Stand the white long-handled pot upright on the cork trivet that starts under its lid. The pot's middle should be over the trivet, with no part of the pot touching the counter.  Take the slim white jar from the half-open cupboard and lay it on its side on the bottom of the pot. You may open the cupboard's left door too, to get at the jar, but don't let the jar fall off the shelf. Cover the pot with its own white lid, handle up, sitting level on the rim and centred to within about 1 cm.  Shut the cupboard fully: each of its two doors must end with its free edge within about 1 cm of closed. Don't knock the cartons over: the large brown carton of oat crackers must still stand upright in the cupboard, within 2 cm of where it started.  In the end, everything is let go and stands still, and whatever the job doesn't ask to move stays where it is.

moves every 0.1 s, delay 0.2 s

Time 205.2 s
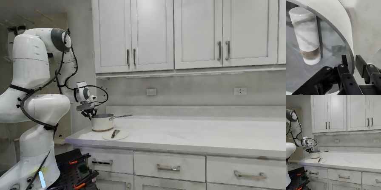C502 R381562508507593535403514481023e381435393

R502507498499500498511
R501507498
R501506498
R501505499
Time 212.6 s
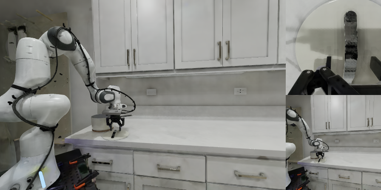C502 R443578471499600503401498512066e388437399

R503507501
R503503501
R502501502
R502500502
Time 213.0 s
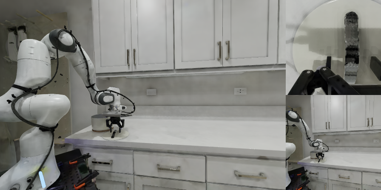C502 R443581470499600503401499512066e386438402

R502500502
hold
hold
R498502498
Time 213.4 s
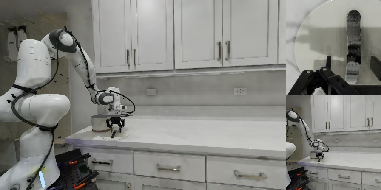C502 R444580471500600504401500512066e386438402

R498502498
R498501498
hold
hold
